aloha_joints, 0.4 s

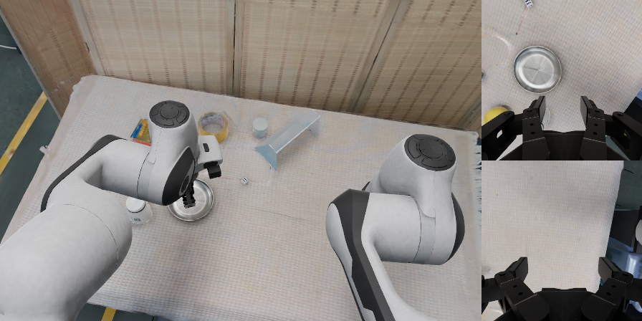R joints 0 -40 -1 -153 -1 113 45, 336 -253 314, 0 -1 -100, -100 0 0, 85. L joints 0 -12 -14 -144 -3 133 13, 433 145 219, 1 1 -100, -93 -36 -1, 44. Camera 27 -3 1116, 49 2 -87, 8 -100 2
[0.000, -0.206, -0.236, -2.513, -0.053, 2.315, 0.218, 0.52, 0.006, -0.695, -0.010, -2.667, -0.014, 1.973, 0.786, 1.00]

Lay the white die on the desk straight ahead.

[0.000, -0.027, -0.283, -2.408, -0.001, 2.381, 0.028, 0.52, 0.006, -0.695, -0.010, -2.667, -0.014, 1.973, 0.786, 1.00]
